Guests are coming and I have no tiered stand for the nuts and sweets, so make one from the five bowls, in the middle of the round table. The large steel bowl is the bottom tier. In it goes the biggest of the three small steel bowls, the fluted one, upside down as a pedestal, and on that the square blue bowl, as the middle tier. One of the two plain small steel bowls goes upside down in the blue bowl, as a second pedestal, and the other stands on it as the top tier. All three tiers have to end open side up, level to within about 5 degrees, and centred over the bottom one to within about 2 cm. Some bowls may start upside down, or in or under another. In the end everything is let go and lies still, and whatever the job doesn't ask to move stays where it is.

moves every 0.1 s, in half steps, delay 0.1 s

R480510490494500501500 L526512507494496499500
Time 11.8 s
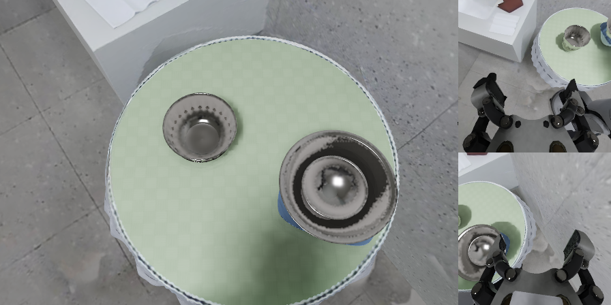C570 R600622313496562578600499506121e609632204 L398612303548557567582498443121e362627202

R462522481489500504500 L552524516490492500500
R469516488493500504500e513480485 L545520509492498502500
R469516488489500504460e516470489 L545522509488496502460
R473518479482502504460 L554526516482488500460e484448520
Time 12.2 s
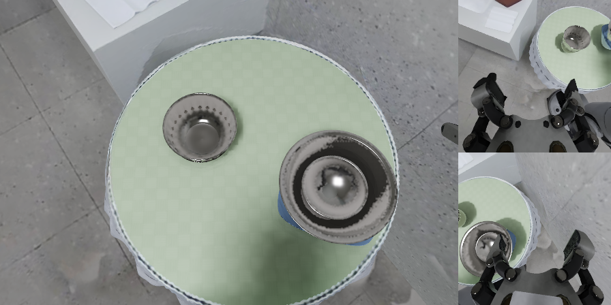C570 R595625311494567574600503506115e610631203 L405615306545561566585494448115e361624204

R468514482483500506460 L560526513482492502460e484444522
R462514485483500506460 L560530513480492502460
R458516484481500508460e509464506 L564530516480490502460
R462516483483500506475e514456499 L564530514480492502460
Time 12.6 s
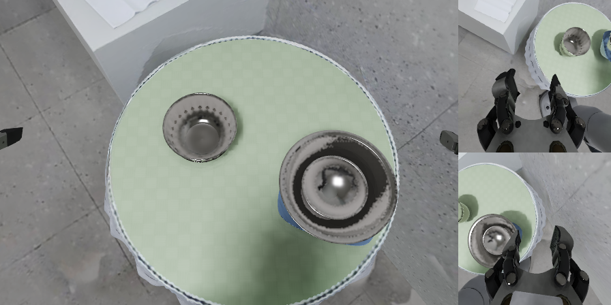C570 R588629307491576565600508504055e611627205 L416620309540569561589487457057e359614209

R474516483482502504491 L562530514480490502474
R468516482481502506500 L565532518478488502487
R468516482481502506500 L560532516480490502500
R470516482483502506500 L558532515480488502500
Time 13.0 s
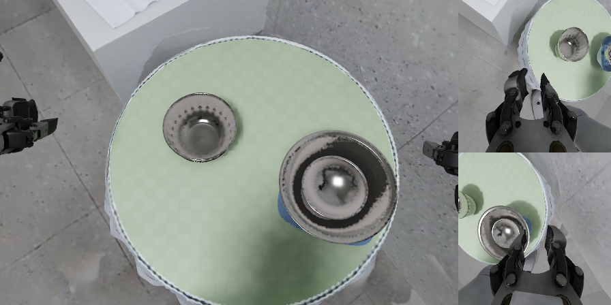C570 R580633303487583554599514502039e613619205 L429625312535577554592481467024e359600220

R470518482481502506500 L560534516478486500500
R470518484481502506500 L556532515480490502500
R470516484481502506500 L555534518480490502500
R466518482481502506500 L559536519478488502500
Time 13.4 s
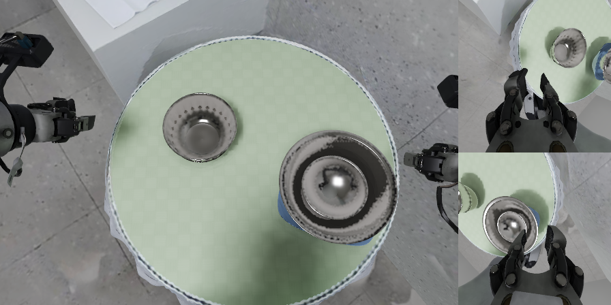C570 R573637299483589543598519499039e614612207 L441631315531584545595477478023e365586232

R468520484483502506500 L556532517480488502500
R466522484481500506500 L556532517482488502500
R464526485479500508500 L556534517482488500500
R471520489483502506500 L547530513484490501500
